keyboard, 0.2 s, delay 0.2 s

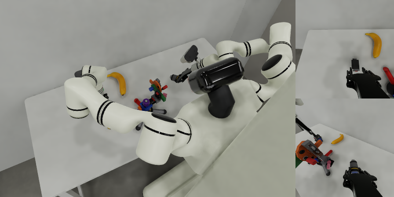R 169 885 722, -46 84 29, 53 0 85, 35. L -243 919 587, -11 97 21, 88 0 47, 45. Camera 1035, 0 83 56, 100 0 0

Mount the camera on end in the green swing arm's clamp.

R> x34 L> f3 w1
